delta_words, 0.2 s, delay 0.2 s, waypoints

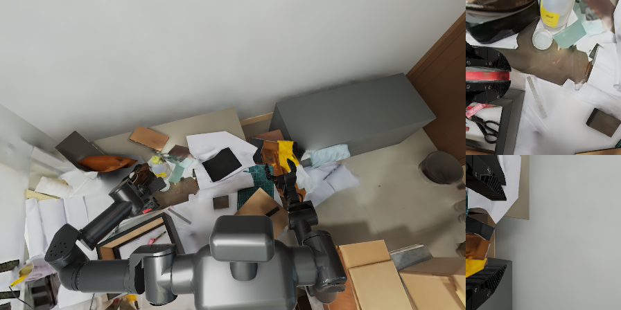R 220 1148 478, -21 24 95, 97 -3 22, 105. L -411 1206 260, 7 100 5, 59 0 -81, 16. Camera 1394, -1 91 41, 100 1 0

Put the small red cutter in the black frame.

L left 11 up 2 near 53 cw 3 close 16
